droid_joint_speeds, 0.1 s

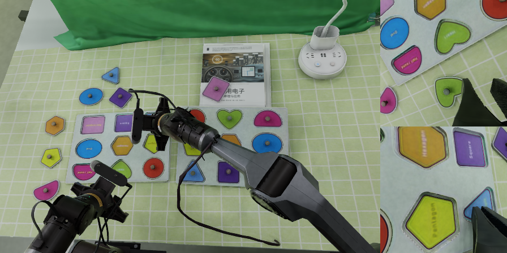R joints 55 146 -125 -3 36 -37, 374 219 25, 36 48 -80, 92 -6 39, 4. L joints -12 45 -19 13 50 11, 147 302 72, 34 7 -94, -45 -86 -23, 31. Camera 1 -5 837, 41 13 -90, 6 -99 -12

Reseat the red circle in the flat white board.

[-0.03, 0.04, -0.03, 0.10, -0.06, -0.04, 0.96, -0.50, 0.27, -0.07, 0.24, -0.09, 1.11, 0.68]
